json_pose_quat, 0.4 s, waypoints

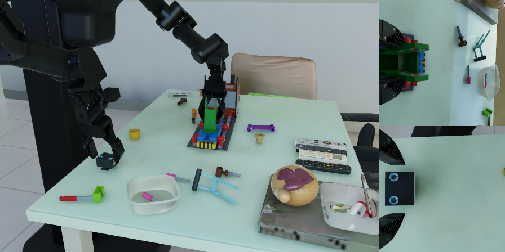R 102 -205 36, 2 26 -96, 100 -9 -1, 81. L 377 87 91, 4 -71 -71, -100 -7 2, 42. Camera 648 -1114 556, -26 89 -37, 96 28 0
{"right": {"position": [0.102, -0.205, 0.036], "rotation": [0.091, -0.733, -0.667, -0.096], "gripper": 0.081}, "left": {"position": [0.377, 0.087, 0.091], "rotation": [0.267, 0.677, -0.628, 0.276], "gripper": 0.042}}

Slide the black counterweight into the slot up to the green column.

{"right": {"position": [0.101, -0.203, 0.032], "rotation": [0.091, -0.732, -0.668, -0.096], "gripper": 0.033}, "left": {"position": [0.377, 0.088, 0.091], "rotation": [0.266, 0.678, -0.628, 0.274], "gripper": 0.000}}
